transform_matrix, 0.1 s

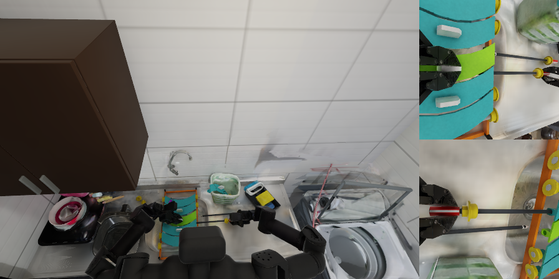R 395 -207 43, 22 42 -88, 96 7 27, 16. L 379 141 83, 4 -59 -81, -100 -8 1, 8. Camera -107 -14 1352, 70 -3 -72, -1 -100 3
right matrix: -0.179 0.959 0.219 0.395 0.905 0.073 0.419 -0.207 0.386 0.273 -0.881 0.043; gripper: 0.016
left matrix: 0.065 -0.997 0.040 0.379 -0.804 -0.076 -0.590 0.141 0.591 0.006 -0.807 0.083; gripper: 0.008

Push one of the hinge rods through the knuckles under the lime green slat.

right matrix: -0.186 0.958 0.218 0.395 0.903 0.080 0.421 -0.205 0.386 0.275 -0.880 0.043; gripper: 0.000
left matrix: 0.064 -0.997 0.041 0.379 -0.804 -0.076 -0.590 0.141 0.591 0.005 -0.807 0.083; gripper: 0.000
